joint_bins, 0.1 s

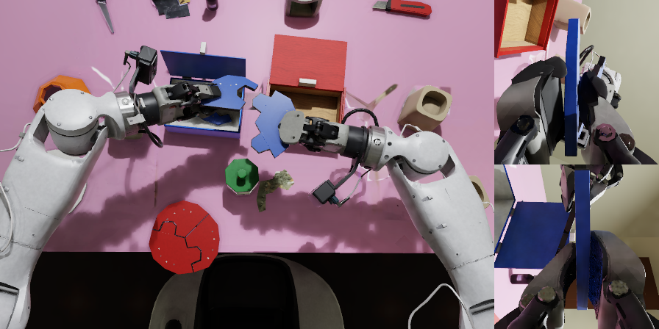R joints -62 -57 55 -75 -142 12 -60, 427 -55 183, 18 98 1, 0 -1 100, 7. L joints 60 -61 -60 -80 -29 16 -48, 491 71 176, 36 -87 -33, 29 -24 93, 7. Camera 229 3 925, 17 0 -98, 2 -100 0

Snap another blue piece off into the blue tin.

128 128 128 128 128 128 128 0 128 128 128 128 128 128 128 0
